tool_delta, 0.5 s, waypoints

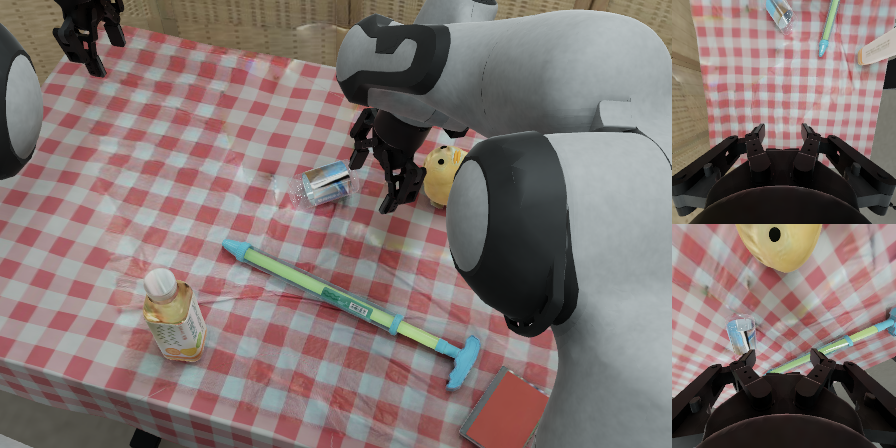R 52 810 617, -32 94 -15, 47 1 -88, 85. L -334 681 763, 7 100 -3, -25 -1 -97, 58. Camera 927, 0 83 56, 100 0 0

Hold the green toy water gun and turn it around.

R498442507502493507500 L480476543500512502501
